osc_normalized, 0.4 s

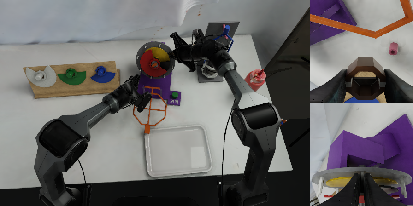R 525 -85 184, 49 51 -70, -49 -50 -71, 5. L 408 111 84, 47 16 -87, -75 60 -29, 40. Camera -5 -8 871, 42 0 -91, -2 -100 -1

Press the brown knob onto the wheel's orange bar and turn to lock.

[0.000, 0.000, 0.000, 0.000, 0.000, 0.000, 1.00, 0.129, -0.256, 0.230, 0.063, -0.316, -0.295, 0.44]
